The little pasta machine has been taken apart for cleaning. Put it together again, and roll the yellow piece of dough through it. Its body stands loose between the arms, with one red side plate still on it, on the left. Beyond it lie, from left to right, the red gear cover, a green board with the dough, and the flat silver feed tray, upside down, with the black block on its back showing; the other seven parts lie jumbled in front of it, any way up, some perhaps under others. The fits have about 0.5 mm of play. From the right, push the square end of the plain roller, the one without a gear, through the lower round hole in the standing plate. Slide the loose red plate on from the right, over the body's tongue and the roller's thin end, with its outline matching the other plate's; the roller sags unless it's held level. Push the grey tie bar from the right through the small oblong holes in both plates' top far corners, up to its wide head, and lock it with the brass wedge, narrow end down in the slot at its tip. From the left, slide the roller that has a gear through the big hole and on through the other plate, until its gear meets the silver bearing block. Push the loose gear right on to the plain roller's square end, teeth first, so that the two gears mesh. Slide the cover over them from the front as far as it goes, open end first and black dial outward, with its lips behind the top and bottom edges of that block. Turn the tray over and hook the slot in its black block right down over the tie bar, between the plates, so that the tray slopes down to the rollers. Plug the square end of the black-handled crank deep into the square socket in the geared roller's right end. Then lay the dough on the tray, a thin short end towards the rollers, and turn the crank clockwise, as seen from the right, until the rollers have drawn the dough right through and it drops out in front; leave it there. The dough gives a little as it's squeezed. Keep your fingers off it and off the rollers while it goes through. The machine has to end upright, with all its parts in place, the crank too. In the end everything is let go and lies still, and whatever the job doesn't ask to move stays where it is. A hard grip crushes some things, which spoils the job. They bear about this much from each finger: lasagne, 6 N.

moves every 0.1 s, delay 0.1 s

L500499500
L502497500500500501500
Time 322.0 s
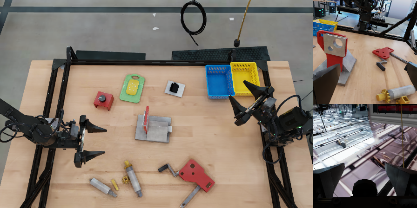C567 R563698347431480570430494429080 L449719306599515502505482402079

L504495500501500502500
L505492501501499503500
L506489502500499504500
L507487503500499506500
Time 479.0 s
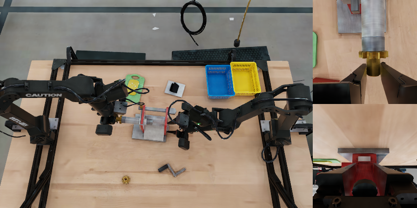C567 R505748328419558510489501401032 L456731331525597496488499401016

L504500499
L504500500
L504500500
L505499500
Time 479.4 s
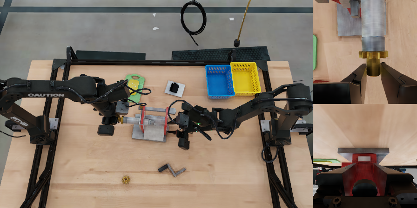C567 R505748328419558510489501401032 L457731330525597496488499401016

L504500499
L504500499
L504500500
L504500500
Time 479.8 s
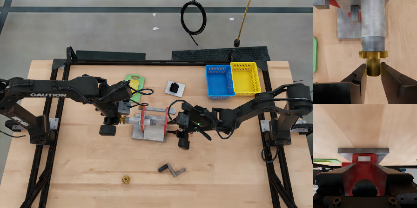C567 R505748328419558510489501401032 L459731330525597496488499401016

L504500499
L503500499
L504499499
L504500500
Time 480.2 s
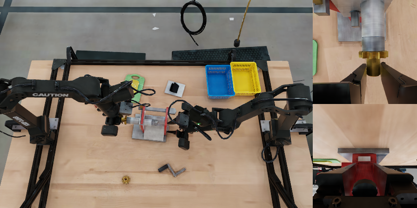C567 R505748328419558510489501401032 L461731330525597497488499401016

L505500500
L504500499
L503500499
L504500499
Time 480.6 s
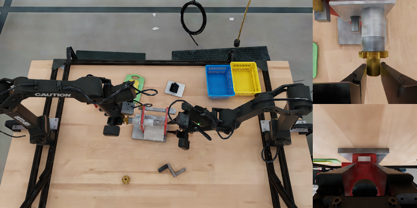C567 R505748328419558510489501401032 L462731330525597497488499401016

L504500499
L505499499
L504500500
L503500500
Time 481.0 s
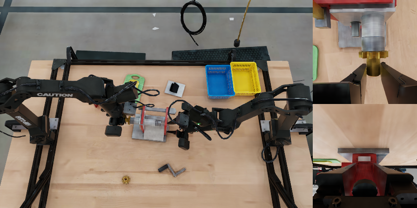C567 R505748328419558510489501401032 L464731330525597497489499401016

L504500500
L504500499
L504500499
L505500499
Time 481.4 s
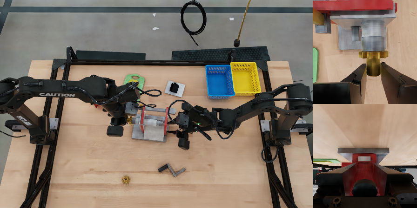C567 R505748328419558510489501401032 L465731329525597497488499401016

L504500500
L503500500
L504500500
L504500499
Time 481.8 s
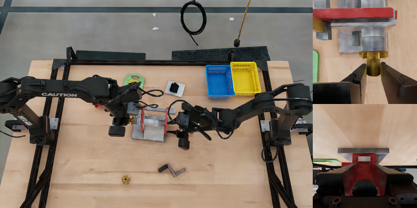C567 R505748328419558510489501401032 L467731329525597497488499401016

L504500499
L504500500
L504500500
L504500500
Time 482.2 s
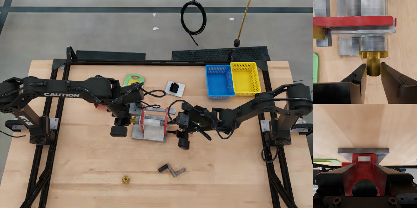C567 R505748328419558510489501401032 L469731329525597497488499401016

L504500499
L504500499
L503499499
L503500500
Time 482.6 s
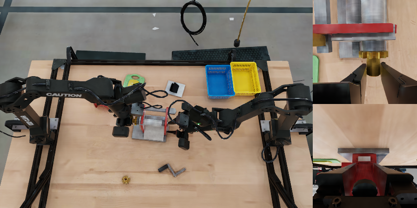C567 R505748328419558510489501401032 L470731329525597497489500401016

L504500499
L505499499
L505500499
L504500499
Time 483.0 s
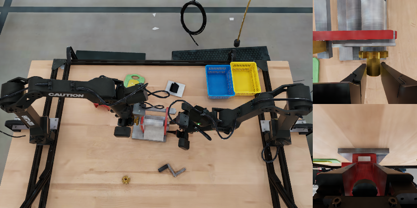C567 R505748328419558510489501401032 L472731329525597497489500401016

L504500499
L504500500
L503500500
hold
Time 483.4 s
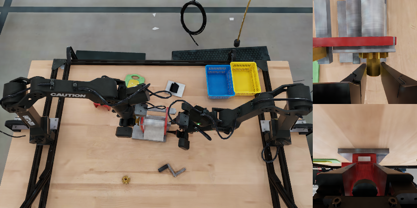C567 R505748328419558510489501401032 L473731329524597497489500401016

hold
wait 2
L500500500499500499490
L498500500
L497500500
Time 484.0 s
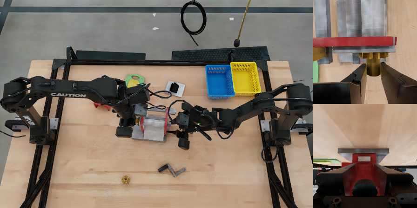C567 R505748328419558510489501401032 L473731329525597496489499401016

L496500500
L497499500
L499500500
L501500500
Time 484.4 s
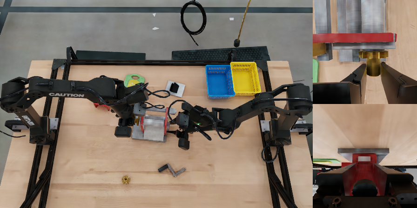C567 R505748328419558510489501401032 L472731329525597496489499401016

L502500500
L502500499
L502500499
hold
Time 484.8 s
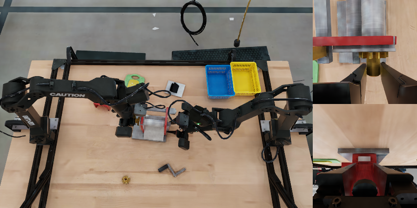C567 R505748328419558510489501401032 L473731329525597496489499401016

hold
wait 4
L500499500500500499514
L500500500500500500514
L500500500500500500512
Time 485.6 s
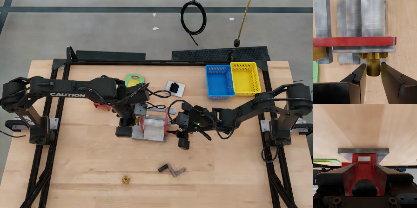C567 R505748328419558510489501401032 L473730329526596496489499401022

L499501501
L498502500
hold
hold
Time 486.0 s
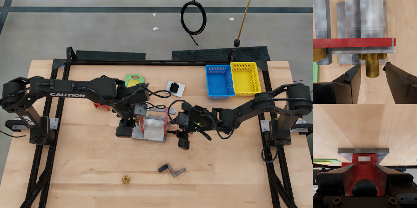C567 R505748328419558510489501401032 L473731328526597496488499401028

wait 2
L497487500
L495474501
L495467500
L496467498
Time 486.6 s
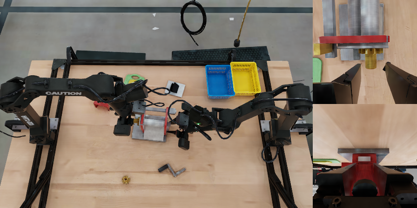C567 R505748328419558510489501401032 L472724328526596496489499401028

L497467488
L496467480
L497480485
L499493495
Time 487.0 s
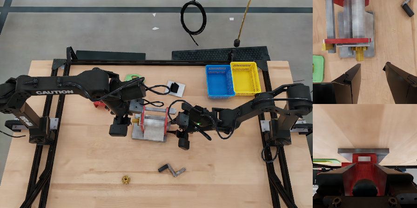C567 R505748328419558510489501401032 L471711323526596496488499401028

hold
hold
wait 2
L501502497499500501500
L502508489497498504500
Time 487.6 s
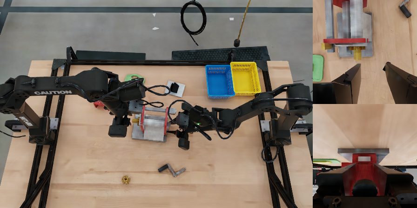C567 R505748328419558510489501401032 L471711323526596496489499401028

L505517478495494508500
L506525467493491512500
L504530458493489514500
L501535453493487517500
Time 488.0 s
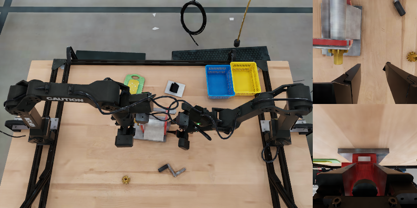C567 R505748328419558510489501401032 L473718313515599491498492400028

L497538449495486518500
L493539449498486519500
L489537452500486518500
L486535456502487517500
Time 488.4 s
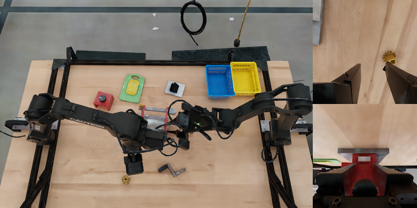C567 R505748328419558510489501401032 L471733293493599488519489402028

L486530464503489514500
L487523473503491511500
L492514484502495507500
L497505494501498503500
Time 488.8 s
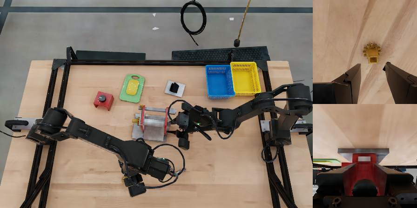C567 R505748328419558510489501401032 L466744280478597490534498406028

hold
hold
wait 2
L498510499
L493529497
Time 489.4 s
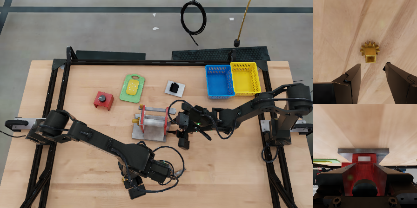C567 R505748328419558510489501401032 L465745279476596490535499406028

L491535497
L495520498
L499504499
hold
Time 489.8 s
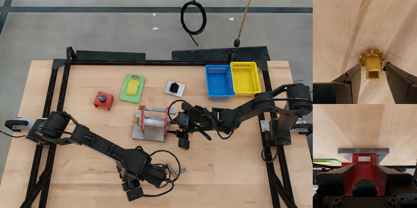C567 R505748328419558510489501401032 L463755278476597490535499406028

hold
hold
L500500500500500500472
L500500500500500500472
L500500500500500500484
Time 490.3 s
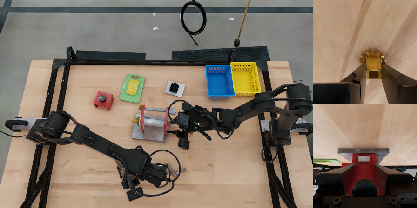C567 R505748328419558510489501401032 L463755278476597490535499406016

L500500500500500500485
L500500500500500500485
L500500501500500500485
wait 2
L499489500
L499478500
L500483500
L500494500
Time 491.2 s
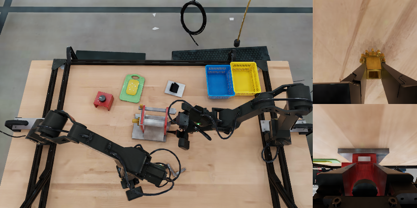C567 R505748328419558510489501401032 L463750278476597490535499406016

hold
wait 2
L501499502
L501494506497499498490
L501487512494499496490
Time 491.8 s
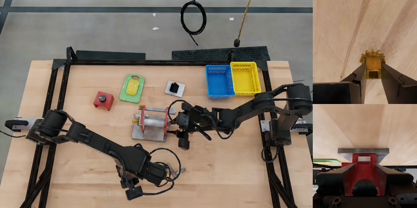C567 R505748328419558510489501401032 L463748279476597489535498406016

L500480518492499494490
L500474523491499491490
L498471528490499488490
L495469531489499485490
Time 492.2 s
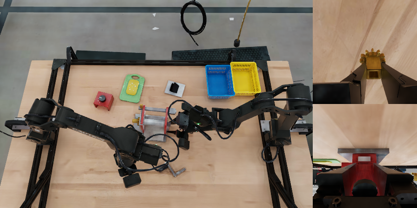C567 R505748328419558510489501401032 L463740286486597478536484408016

L491468533489499483490
L487469533490500480490
L483472533492500479490
L480475532494500477490
